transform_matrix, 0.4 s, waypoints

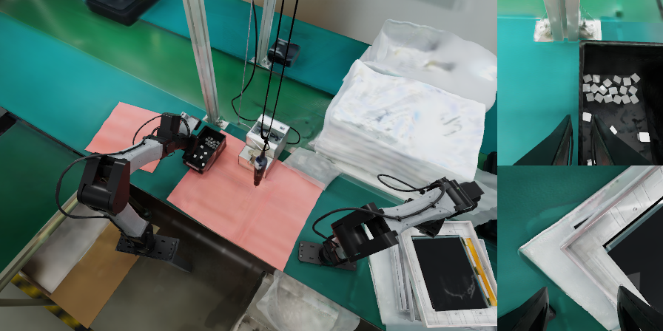R 85 -544 160, -1 -18 -98, -55 -82 15, 58. L 404 195 74, 58 -34 -74, -46 -89 5, 18. Camera -160 -35 974, 46 1 -89, 6 -100 2
right matrix: 0.832 -0.554 -0.005 0.085 -0.546 -0.818 -0.181 -0.544 0.096 0.153 -0.983 0.160; gripper: 0.058
left matrix: 0.674 -0.460 0.578 0.404 -0.315 -0.887 -0.339 0.195 0.669 0.046 -0.742 0.074; gripper: 0.018

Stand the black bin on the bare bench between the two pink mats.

left matrix: 0.673 -0.467 0.574 0.397 -0.319 -0.883 -0.344 0.198 0.667 0.049 -0.743 0.052; gripper: 0.019
